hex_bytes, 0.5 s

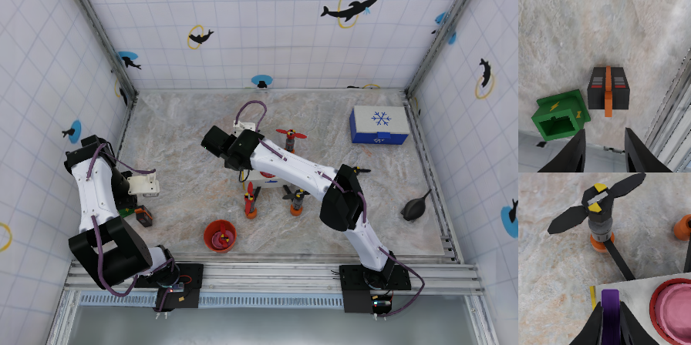R -57 784 501, 4 82 57, 100 1 -7, 10. L -385 801 358, 0 100 2, 26 1 -97, 26. Camera 950, -2 87 49, 100 2 0

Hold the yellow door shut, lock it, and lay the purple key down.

8168017E181780C805FFF7FE8097F97FA805806B3D
